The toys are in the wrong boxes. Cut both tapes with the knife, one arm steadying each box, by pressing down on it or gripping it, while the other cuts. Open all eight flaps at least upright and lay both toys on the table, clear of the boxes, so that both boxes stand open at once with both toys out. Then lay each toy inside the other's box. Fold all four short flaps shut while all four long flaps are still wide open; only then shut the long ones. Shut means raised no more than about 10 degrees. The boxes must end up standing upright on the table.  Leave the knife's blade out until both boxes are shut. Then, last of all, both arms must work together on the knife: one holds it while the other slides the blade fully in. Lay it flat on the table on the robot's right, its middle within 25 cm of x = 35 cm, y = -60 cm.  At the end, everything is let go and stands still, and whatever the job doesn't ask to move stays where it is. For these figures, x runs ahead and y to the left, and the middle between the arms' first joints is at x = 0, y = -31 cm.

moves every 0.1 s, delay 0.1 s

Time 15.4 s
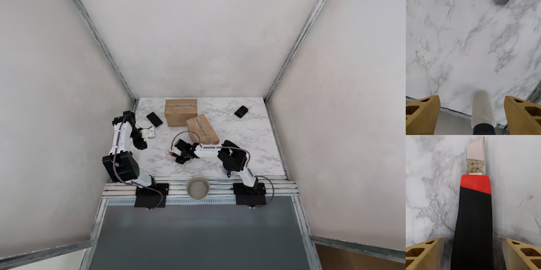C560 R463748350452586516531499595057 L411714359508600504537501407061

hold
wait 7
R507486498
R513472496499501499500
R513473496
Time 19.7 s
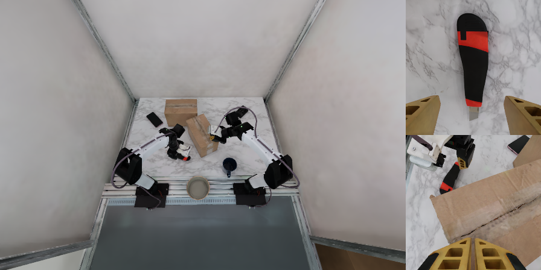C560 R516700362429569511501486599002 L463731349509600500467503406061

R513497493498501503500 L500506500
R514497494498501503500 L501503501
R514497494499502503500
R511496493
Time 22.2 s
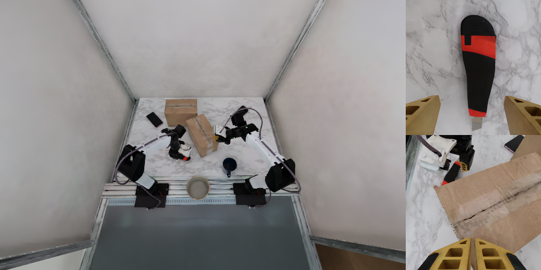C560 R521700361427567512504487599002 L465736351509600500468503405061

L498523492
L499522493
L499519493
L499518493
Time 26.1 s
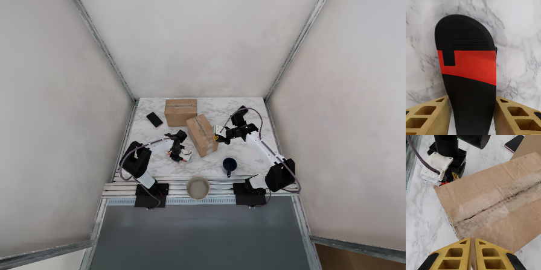C560 R521700361427567511504487599002 L465745347508600495466499406037

L511432514499482481490
L510433513498479481490
L510434511497479481490
L511435510496478481490
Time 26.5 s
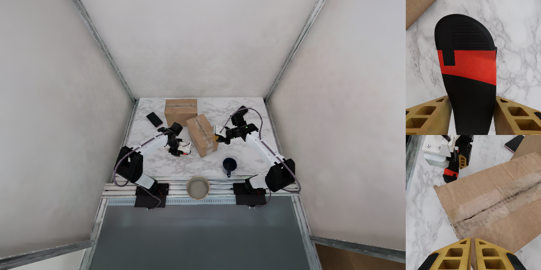C560 R521700361427567511504487599002 L467730352524597499482503402037

L511434510496477481490
L513436512496476481490
L516438514496476481490
L521441517496476481490
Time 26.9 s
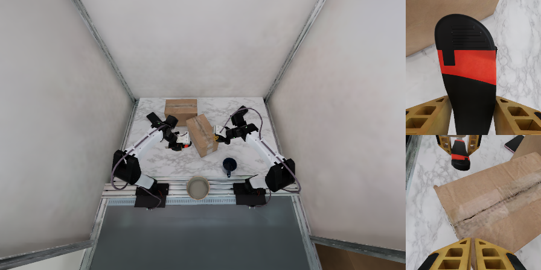C560 R521700361427567511504487599002 L470717357539592502504500400037

L525442520496475481490
L531443525496476480490
L535444529496476479490
L539446532496477478490
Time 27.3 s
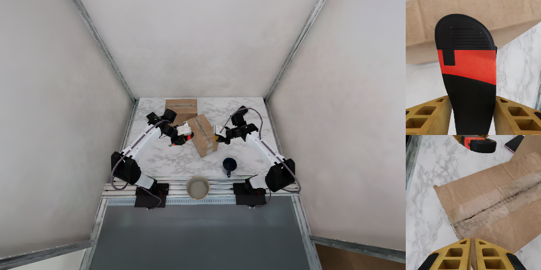C560 R521700361427567511504487599002 L476705362551586509527494404037

L543447536498478477490
L547444539500479476490
L548440542501479475490
L548436544502479474490
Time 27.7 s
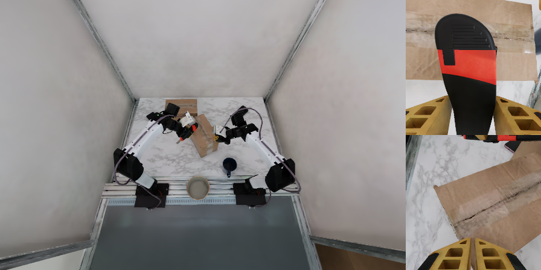C560 R521700361427567511504487599002 L486696371560578516546482413037

L536446533504485479490
L535445533505485478490
L538443536506485477490
L545437544508483474490
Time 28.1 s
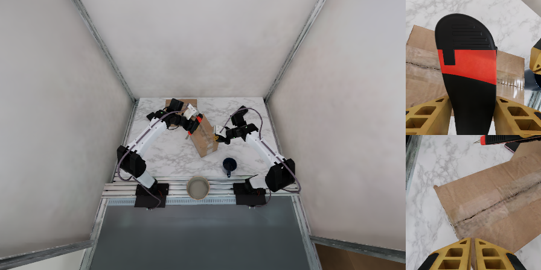C560 R521700361427567511504487599002 L496689379568569525557472423037

L536442536510487478490
L531448534511487480490
L526453533511488481490
L526457535512488482490
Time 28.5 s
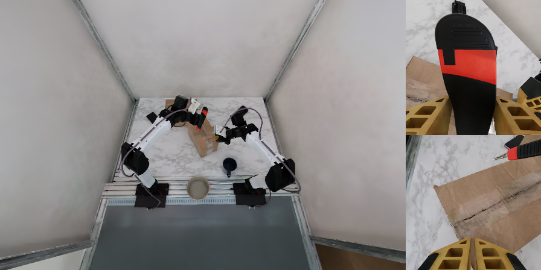C560 R521700361427567512504487599002 L505683386574559532561462430037

L522461530512490485490
L517467525511491489490
L513472520510493491490
L511477517509494493490
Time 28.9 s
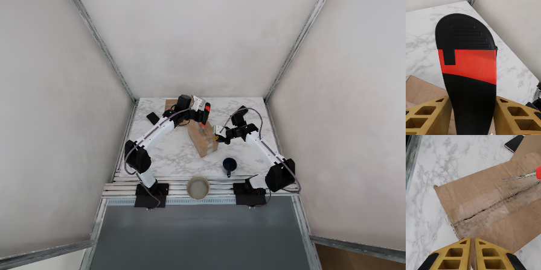C560 R521700361427567512504487599002 L511681392576552539562458434037

L509481516508495494490
L508483514507495495490
L508485514507495495490
L509486513507495496490
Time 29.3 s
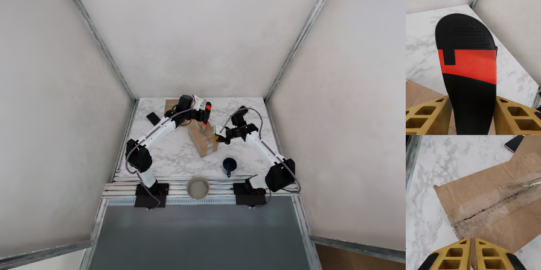C560 R521700361427567512504487599002 L512682393576551541563456436037

L508485513508496496490
L507482512508496496490
L505480511508497495490
L505478511509497495490
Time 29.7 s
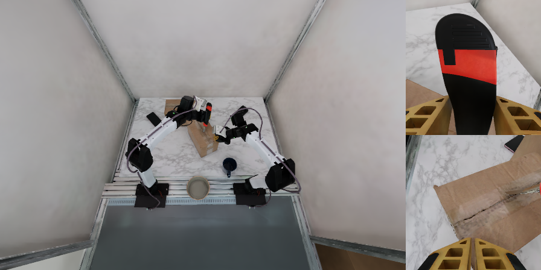C560 R521700361427567512504487599002 L513684394575551541564456437037

L505478510509497495490
L505477510509497496490
L505476510509497496490
L505477509508498496490
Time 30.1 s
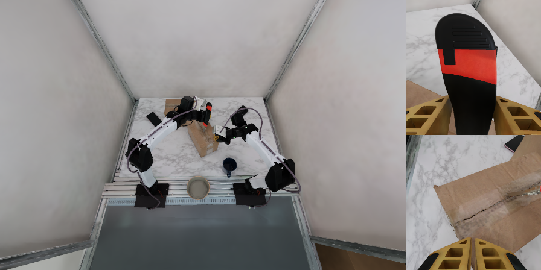C560 R521700361427567512504487599002 L513684394575551542565457437037

L503479508507498496490
L502482506505499497490
L502485504504500497490
L501488502502500498490
